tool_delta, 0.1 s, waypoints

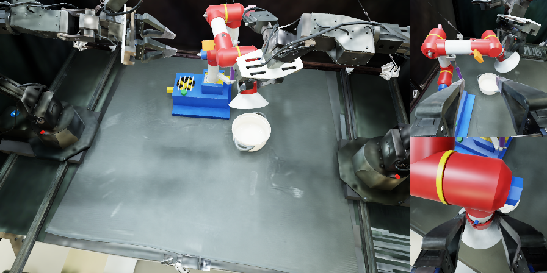R 97 508 465, -32 90 30, 91 21 35, 41. L -84 431 529, 95 30 12, 13 -2 -99, 48. Camera 777, -1 84 54, 100 2 0

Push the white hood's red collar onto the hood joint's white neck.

R500499500500502498459 L500500501500500501500
